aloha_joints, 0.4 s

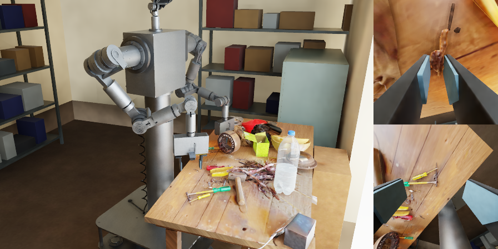R joints 115 -115 63 81 -10 -115 -99, 327 -207 184, 0 0 -100, -76 -65 0, 82. L joints -64 -80 96 -105 -7 78 5, 184 492 20, 0 0 -100, -24 -97 0, 17. Torso joints 130. Base. Camera 995 -1390 879, -47 81 -34, 86 50 0
[-1.122, -1.395, 1.676, -1.830, -0.114, 1.359, 0.093, 0.21, 2.014, -2.011, 1.092, 1.417, -0.166, -2.011, -1.724, 1.00, 0.130, 0.000, 0.000, 0.000]

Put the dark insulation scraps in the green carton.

[-1.234, -1.316, 1.653, -1.927, -0.219, 1.566, 0.089, 0.17, 2.014, -2.011, 1.092, 1.416, -0.166, -2.011, -1.724, 1.00, 0.130, 0.000, 0.000, 0.000]
